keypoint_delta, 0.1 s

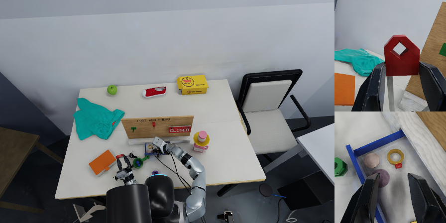R -84 1133 461, -67 68 31, 42 1 91, 33. L -270 1044 365, -43 -33 84, 88 -36 31, 36. Camera 1177, -1 84 55, 100 1 0

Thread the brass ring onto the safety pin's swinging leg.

R502497504497498498502498506 L500500500490504497510496503
